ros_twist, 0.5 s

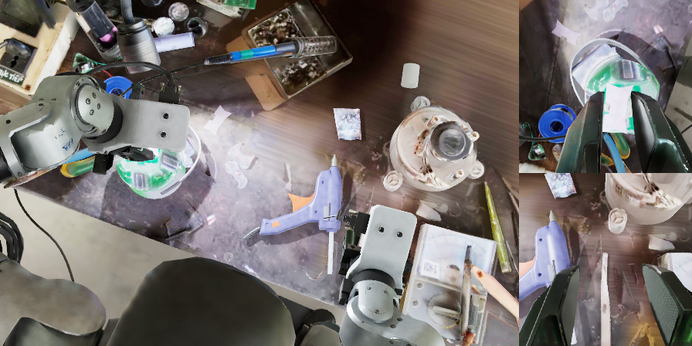R 232 -114 89, 66 8 -75, 12 -99 0, 44. L 216 179 130, 6 -34 -94, -96 -27 3, 19. Camera 111 -7 1017, 14 6 -99, 39 -92 0

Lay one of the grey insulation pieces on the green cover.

right_twist: {linear: {x: 0.000, y: 0.000, z: 0.000}, angular: {x: 0.00, y: 0.00, z: 0.00}}
right_gripper: {position: 0.044}
left_twist: {linear: {x: -0.002, y: -0.001, z: -0.008}, angular: {x: 0.00, y: 0.00, z: 0.00}}
left_gripper: {position: 0.013}
